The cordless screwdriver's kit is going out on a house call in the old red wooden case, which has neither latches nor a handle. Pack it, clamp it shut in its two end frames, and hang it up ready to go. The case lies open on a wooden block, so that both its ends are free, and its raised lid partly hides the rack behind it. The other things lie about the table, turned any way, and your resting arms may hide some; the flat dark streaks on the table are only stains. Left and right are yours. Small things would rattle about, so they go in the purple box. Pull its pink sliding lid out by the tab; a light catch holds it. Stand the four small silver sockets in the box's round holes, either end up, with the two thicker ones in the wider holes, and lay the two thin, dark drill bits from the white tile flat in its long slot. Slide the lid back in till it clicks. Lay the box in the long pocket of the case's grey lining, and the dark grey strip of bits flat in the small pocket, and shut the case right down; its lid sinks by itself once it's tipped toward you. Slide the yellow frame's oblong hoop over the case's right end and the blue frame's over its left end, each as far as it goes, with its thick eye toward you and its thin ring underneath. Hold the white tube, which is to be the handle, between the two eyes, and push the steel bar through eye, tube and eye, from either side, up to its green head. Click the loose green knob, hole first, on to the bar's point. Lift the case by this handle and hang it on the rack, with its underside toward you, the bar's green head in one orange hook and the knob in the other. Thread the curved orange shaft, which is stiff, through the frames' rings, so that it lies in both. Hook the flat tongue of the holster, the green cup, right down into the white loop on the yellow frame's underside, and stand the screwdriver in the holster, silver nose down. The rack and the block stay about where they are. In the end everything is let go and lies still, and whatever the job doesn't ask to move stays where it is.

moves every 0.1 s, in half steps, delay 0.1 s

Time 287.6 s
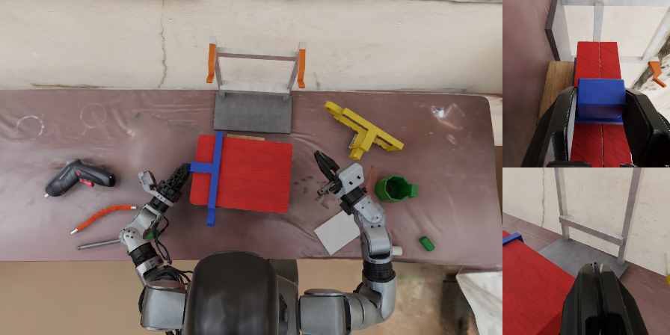C580 R540668288445518581583502556000e570666205 L459696284555501583502400500032e446686209

R548544501478538505500
R548544501478538505500
R548544501476538505500
R548544501476540505514
R548546501476538505510
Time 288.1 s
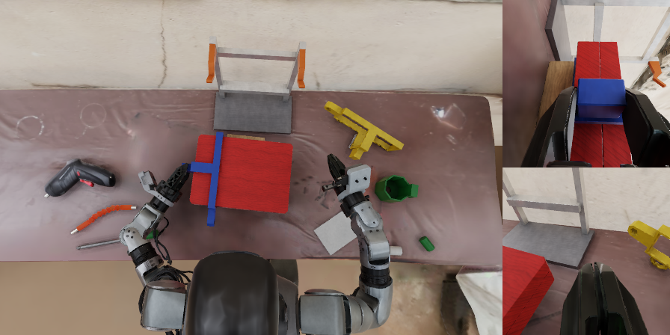C580 R551678289470532590595512527001e568668203 L459696284555501583502400500032e446686209

R548546501478538503517
R548546501476538503510
R548548499476540505517
R548550499476538505512
R550552499474538505517
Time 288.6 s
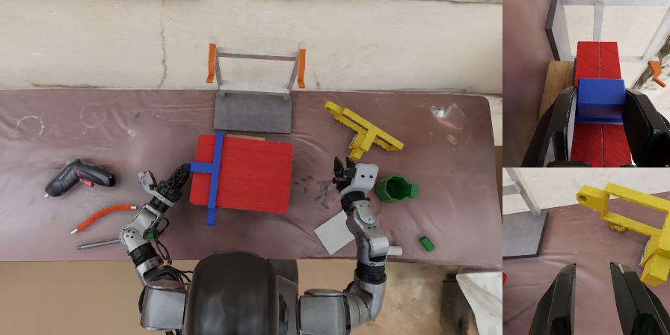C580 R562687289496546589598517496027e565671205 L459696284555501583502400500032e446686209

R546548499476536505512
R530534496482524503507
R524530495484520503500
R522524499488518503500
R522524501488518503500
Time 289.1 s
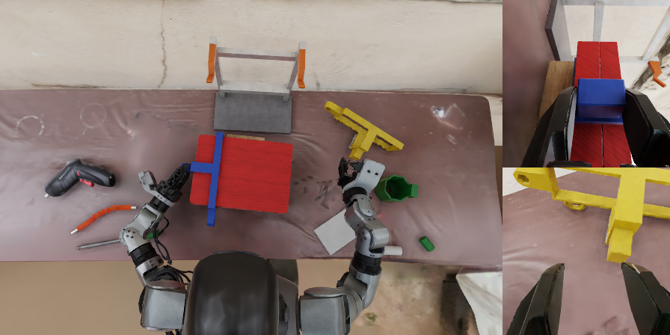C580 R570695288514558580594517471041e563674209 L459696284555501583502400500032e446686209

R518522499490516503500
R510514499492510502500
R506512500494508502500
R506510500494506500500
R506512502494508500500
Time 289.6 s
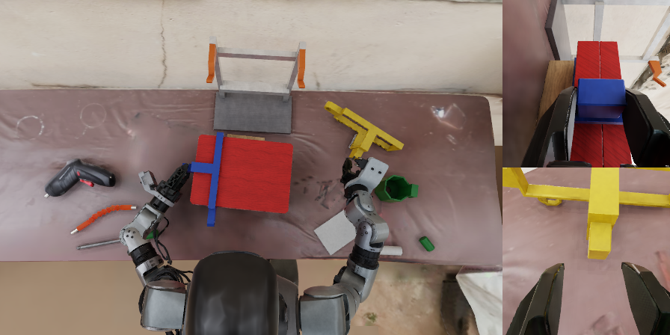C580 R574699288522563575590517460041e561675212 L459696284556501583502400500032e446686209

R506512502494508500500
R506512502494508502500
R504508502496504500500
R500504502
R496502502
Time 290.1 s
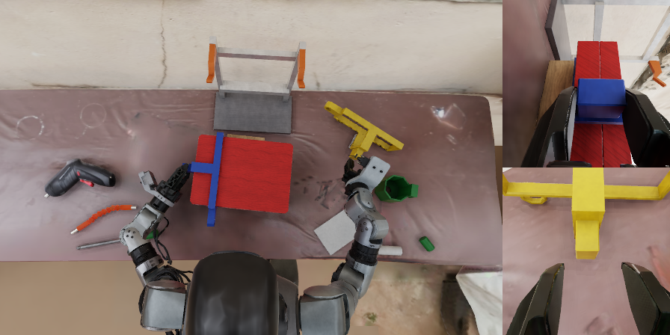C580 R576701288526566571587516454041e561675214 L459696284556501583502400500032e446686209

R496500502
R494500502
R494498502
R494498502
R494498502
R496498502
R494498502
R496498502
R496500502
R496500502
R496500502
R494500502
R494500502
R494500502
R494500502
R496500502
R496498502
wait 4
R503510514
R505520526
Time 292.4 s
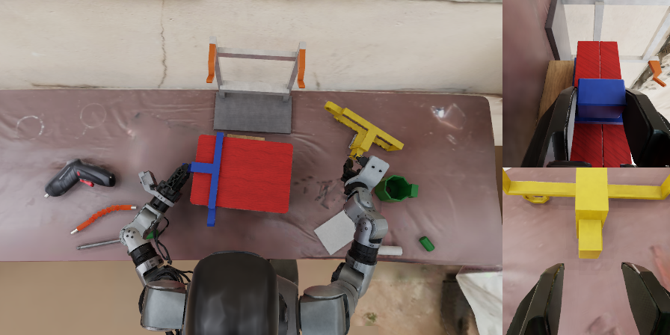C580 R576701288525566571588516455041e561675214 L459696284556501583502400500032e446686209

R507520524
R511520517
R509516518
R509514518
R509510514
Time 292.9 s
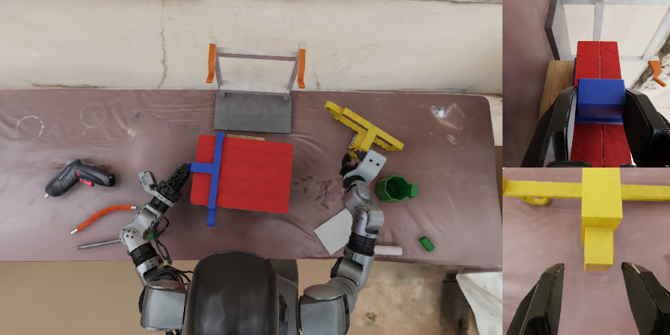C580 R576705293524566571588516455041e560675218 L459696284556501583502400500032e446686209

R509508512
R509508512
R509510512
R509510512
R509506510
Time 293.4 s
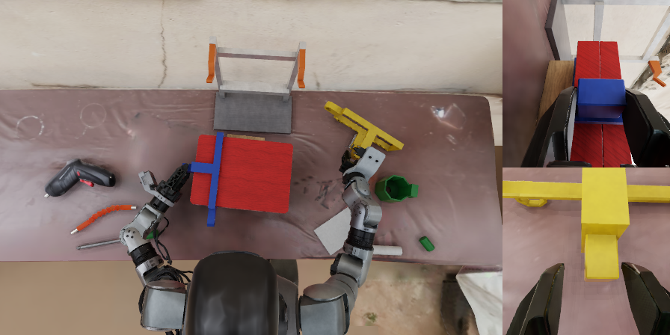C580 R577707295524566571588516455041e560674220 L459696284556501583502400500032e446686209

R506502508
R506500504
R504498502
R504496502
R504496502
